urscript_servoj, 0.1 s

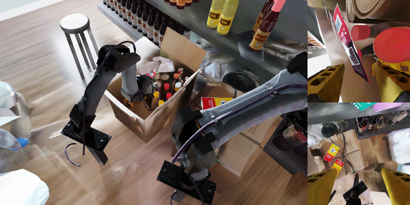R joints -46 76 97 -82 -5 -9, 202 -421 652, 40 -28 -87, -58 -81 0, 93. L joints -19 138 45 50 -41 60, 423 197 258, 74 44 -51, -46 -23 -86, 61. Camera -202 -189 1094, 53 24 -82, 42 -91 0
servoj([-0.8079, 1.3235, 1.6863, -1.4339, -0.0915, -0.1637]) # right
rq_move(0) # right
servoj([-0.3374, 2.4108, 0.7906, 0.8744, -0.7204, 1.0536]) # left
rq_move(88) # left

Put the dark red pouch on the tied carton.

servoj([-0.3323, 2.4201, 0.7955, 0.8904, -0.7045, 1.0574]) # left
rq_move(91) # left
